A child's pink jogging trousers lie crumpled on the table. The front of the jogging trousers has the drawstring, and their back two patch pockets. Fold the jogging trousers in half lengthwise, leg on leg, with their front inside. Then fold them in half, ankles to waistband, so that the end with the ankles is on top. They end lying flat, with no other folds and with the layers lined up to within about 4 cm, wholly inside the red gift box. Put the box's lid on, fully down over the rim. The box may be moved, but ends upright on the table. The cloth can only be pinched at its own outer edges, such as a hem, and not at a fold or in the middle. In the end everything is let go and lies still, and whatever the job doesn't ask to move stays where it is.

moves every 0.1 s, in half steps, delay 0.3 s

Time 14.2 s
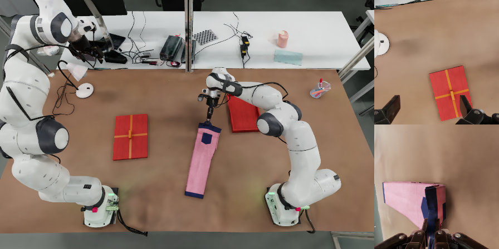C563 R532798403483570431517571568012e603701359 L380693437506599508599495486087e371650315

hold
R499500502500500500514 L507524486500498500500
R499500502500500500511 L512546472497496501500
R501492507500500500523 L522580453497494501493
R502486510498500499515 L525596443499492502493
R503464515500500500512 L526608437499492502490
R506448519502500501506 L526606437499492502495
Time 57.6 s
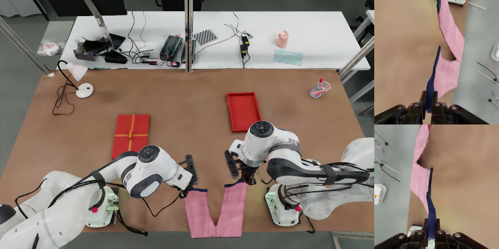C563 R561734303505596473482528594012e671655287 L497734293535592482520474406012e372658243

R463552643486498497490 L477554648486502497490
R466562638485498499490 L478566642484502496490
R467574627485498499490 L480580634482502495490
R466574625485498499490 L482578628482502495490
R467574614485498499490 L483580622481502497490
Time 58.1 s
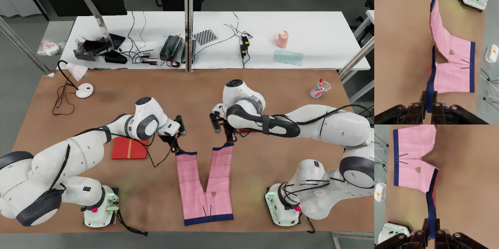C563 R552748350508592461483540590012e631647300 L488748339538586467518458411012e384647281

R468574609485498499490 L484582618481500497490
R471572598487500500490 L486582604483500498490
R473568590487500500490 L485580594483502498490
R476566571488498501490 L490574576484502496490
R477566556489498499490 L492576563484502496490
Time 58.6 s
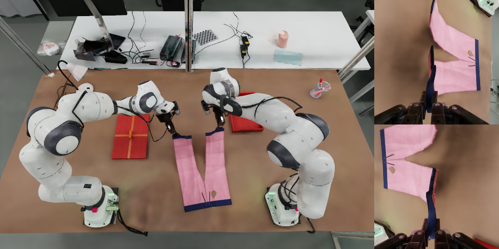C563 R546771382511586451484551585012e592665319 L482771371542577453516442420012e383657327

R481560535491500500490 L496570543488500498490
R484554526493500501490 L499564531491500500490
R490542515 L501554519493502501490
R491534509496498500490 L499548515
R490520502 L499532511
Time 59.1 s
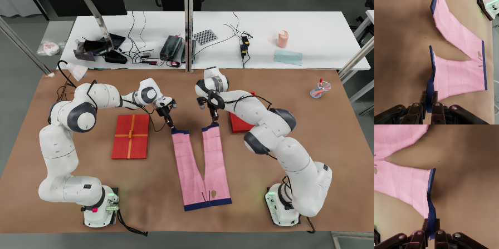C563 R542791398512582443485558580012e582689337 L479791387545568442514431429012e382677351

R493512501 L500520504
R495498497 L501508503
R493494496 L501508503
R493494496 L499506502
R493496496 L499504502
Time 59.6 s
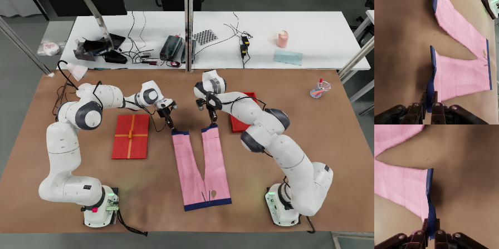C563 R542799400513580442485560579012e582697342 L478800389544566440513428431012e384685356

R495496497 L501504503
R495496497 L501504503
R496496498 L499504502
R497496496
R498498499
hold
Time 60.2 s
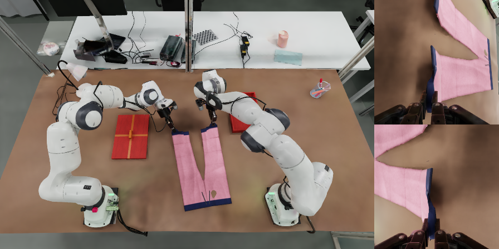C563 R541799400513580442484560579012e582697342 L478800389544567440514429431012e384685356

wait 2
R500500500500500500514 L500500500500500500514
R500500500500500500511 L500498500500500500510
R500492504500500500523 L498496504500500500523
R498486508500500500515 L497492505500500500515
R498462512501498503512 L492484507498500499512
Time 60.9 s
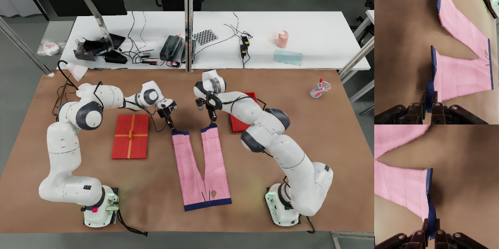C563 R541798400513580442484560579016e582696342 L478800389544567440514429431016e384685356

R497444514503494504506 L488478510
R505458473507480513500 L488476514
R508488459506480510500 L495486506
R516514422511474513500 L495486504
R518514406514460521500 L499484506501498503500
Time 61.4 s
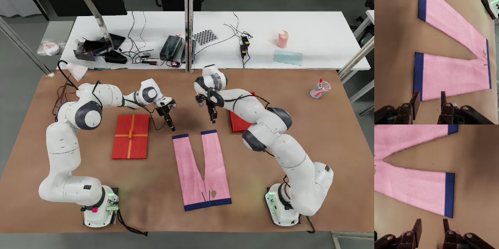C563 R540790402512581443479558579035e584692341 L477797391544566440514429431035e383685356

R520504427510474515500 L500486504
R521504416512472515500 L502486501500496504500
R523512408514456521500 L521492495500488513500
R527514367520448522500 L538490493502482522500
R521508364521446520500 L577496475505470534500
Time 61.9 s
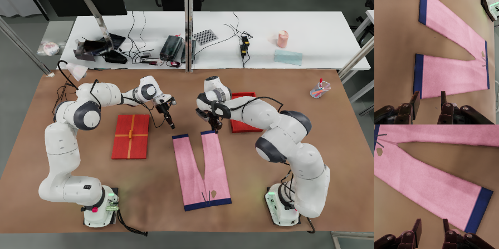C563 R542789383513588454451546574035e589670323 L477794393544567440516429431035e384683354

R526512381518448518500 L599506466506456544500
R529514384515448515500 L613508462510450546500
R526510378516446513500 L612508464511446544500
R522508376518444509500 L608508466511442540500
R525510380519444508500 L609508469515442537500
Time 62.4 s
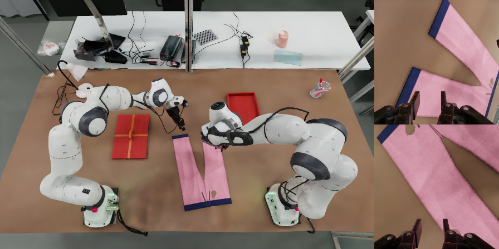C563 R547792355514595472417527549035e604653306 L491793389539578451548438438035e393678349

R523510388517450507505 L606506470515442532500
R514506439510474503505 L566504485510464519500
R511504445508474502500 L563508488511464517500
R504504471504480500500 L533506502507470513500
R509504453506484501500 L570500478513468514505
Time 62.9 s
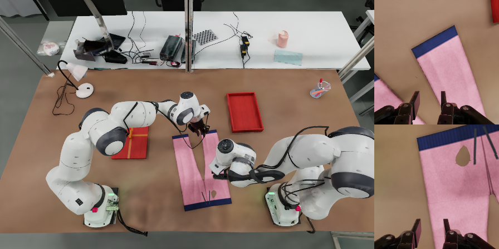C563 R553794320515599495401515502038e623646294 L524794378526595480592470474035e417678333

R509502466504482500500 L581504475512452515505
R507502474504488500500 L574504484515460515500
R503502490 L556504484511472510500
R501502507 L514500507504486505500
L500498509
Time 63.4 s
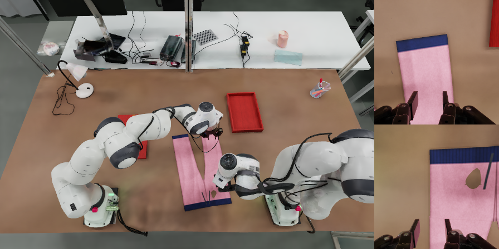C563 R554795310515599502402515486040e627645291 L541795373517598497598483506040e430684324

L496500503
hold
hold
hold
hold
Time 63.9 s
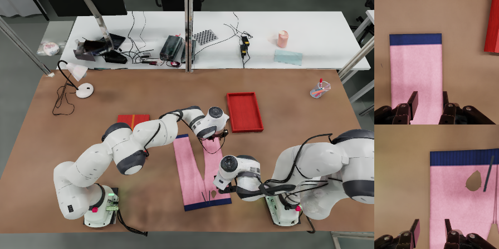C563 R554795310515599502402515486040e627645290 L545795372514599502598486515040e435689320

hold
R508528493 L513526493
R516554486 L525552486
R519574481500500500494 L538574484500500500495
R515572481500502500494 L541572486501500498495
R508550489500502500495 L526546493
R503532495 L512528499
R498514499 L503514504
R498514499 L504514502
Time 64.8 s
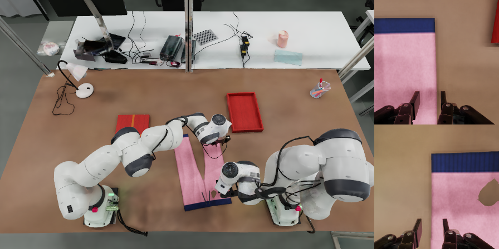C563 R559810306515599502402515486034e614648292 L552810368514599501598486514035e441701321

R498510499500500500466 L502512501502500501465
R497504501500500500466 L504504502502500501465
R499498502500500500469 L504498502500500500469
R500498500500500500479 L502502501500500500479
R500498500500500500488 L501502503500500500488
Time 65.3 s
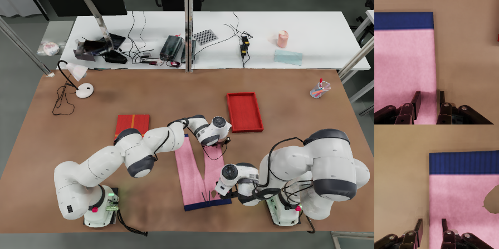C563 R559814305515599502402515486026e608650293 L552814368514599501598486514026e442704321

R500498500500500500489 L502500501500500500488
R502498501500500500489 L500500500500500500488
R502498501500500500489
hold
hold
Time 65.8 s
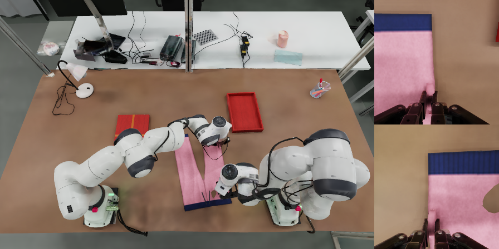C563 R558814305515599502402515486012e608650293 L552814369514599501598486514011e442705321

hold
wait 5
R489478499499500502490 L483476498501500503490
R479454496500500504490 L466454496500500504490
R469428495499502506490 L445426494499500506490
R468420492499500506490 L434422493500500509490
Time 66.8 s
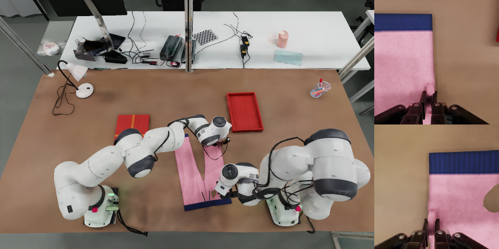C563 R558813306514599502402515486011e610649292 L552814368514599501598486514011e441703321

R459422492496500507490 L430426491500500509490
R454424489496500507490 L433428490500500509490
R443428488497500505490 L430432491499500506490
R435428486500500504490 L426436491499500506490
R429430485498502504490 L421438490499500506490
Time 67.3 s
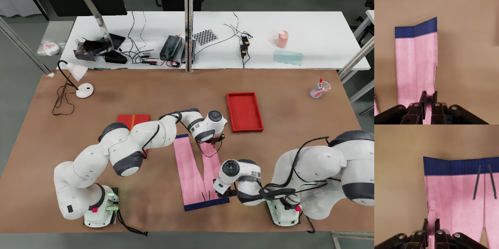C563 R549794305508600501401508486011e626645289 L538795366508600501599492514011e433683318

R429430485497502505490 L424440490499500506490
R429450485 L424456490
R429470485 L423476491
R422518484499500493490 L423518491503500495490
R419546487500500487490 L424546490503500490490
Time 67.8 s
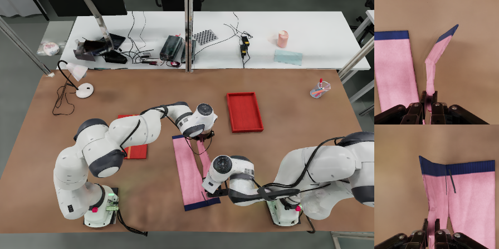C563 R531775302502600501401502486011e629646288 L519778364503600500599497514011e419666313

R422564486502500479490 L428564487502500479490
R425558488505500473490 L435560491502500470490
R431550489506500463490 L441554492505498460490
R435552491507500456490 L452552488506498458490
R457530496505502473490 L471532494505500473490
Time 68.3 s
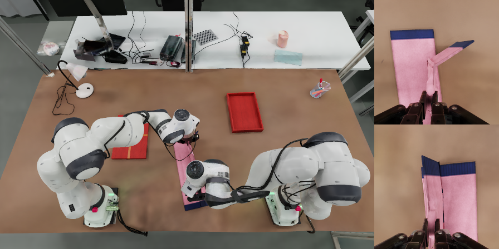C563 R513783299514599502402514485011e605651290 L499785361513599501598487514011e407656309

R466520496504502484490 L479522496501500480490
R477512497502500483490 L489516499500500478490
R470518493501500485514 L473524500501500485514
R469522495501500494512 L481516497500500496512
R475494496502500501523 L486490497498500499522
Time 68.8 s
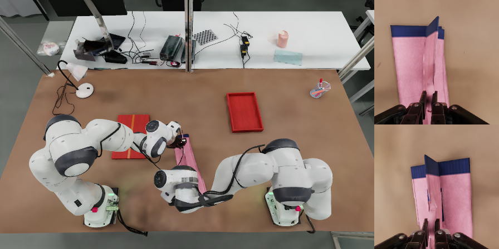C563 R502792297539592505409539487011e579667291 L489795359539592505591461513011e400654311

R465480493502500501515 L467484494500500500514
R454464489499500506515 L450462492499500506515
R448452491498500512510 L448444491497500514509
R467450524502514522505 L440438502496500521505
R487464552505528525500 L428452517496502525500
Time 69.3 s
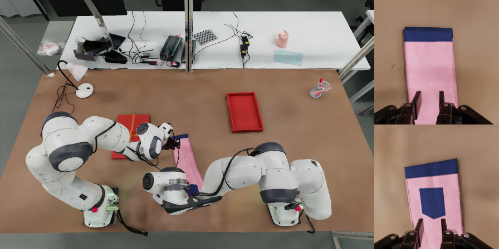C563 R493792296542591506410542487032e573673291 L481796359541591506590458513033e395653313

R505502595509542521500 L414476534496504521500
R507520612512554515500 L406486541499504515500
R502528621511558513500 L400492540499504511500
R501524618510558515500 L401492538499504511500
R503520619509556514500 L402488541498506512505
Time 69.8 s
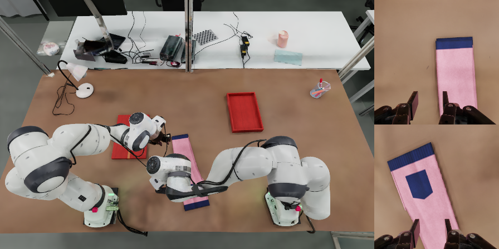C563 R487784311526596504404525514040e579668295 L462784362525597503596475511040e383646297

R502522616509556514500 L401490543500506513505
R501522618507558513500 L402490541498506512505
R500522617506558514500 L403490539498506512500
R499522619504560513500 L401490543498504512500
R500522620502560513500 L403488544499504511500
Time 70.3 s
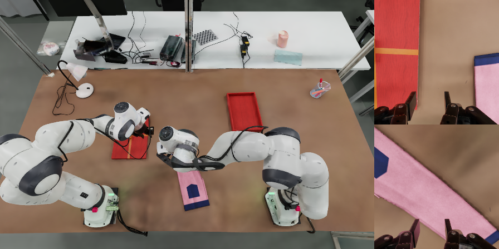C563 R489789345515599501425511565040e580669305 L435782373514599502599485507045e377645292

R498520612501554512500 L407490539499506511500
R496518606501550512500 L413490536499506511500
R497514575501538507500 L439492527498504508500
R495512552500526504500 L455494522497502505500
R493504517499512502500 L483498511
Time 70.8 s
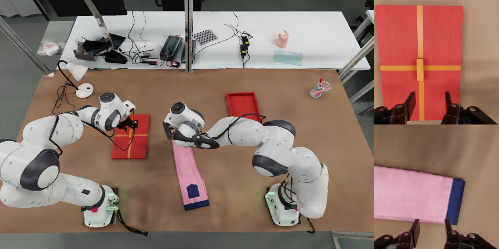C563 R491794378504600499470502595040e578675315 L409780383504600501600496502047e374645292

R494502503 L496500507
R496502495
R496502498
R496502498
R496502498
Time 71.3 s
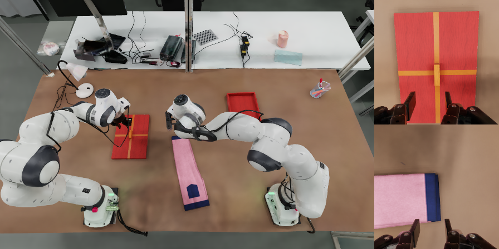C563 R491795387501600499486501599040e577679320 L401779387500600500600500500047e373645293

R496502498
hold
hold
hold
hold
hold
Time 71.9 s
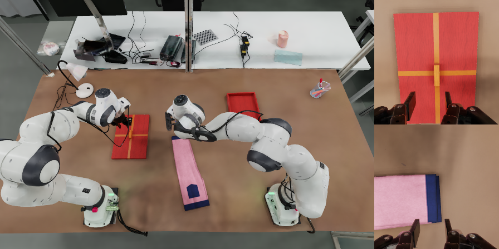C563 R490796387501600499486501599040e576680320 L401779387501600499600499500047e373645295

R491528500 L503526499
R481556501 L503552499
R472576501502498501500 L506590501
R470572502 L508606502502498501500
R481544501 L508598502
R492526503 L505582503
R499516502 L502552505
R498514499 L500540504
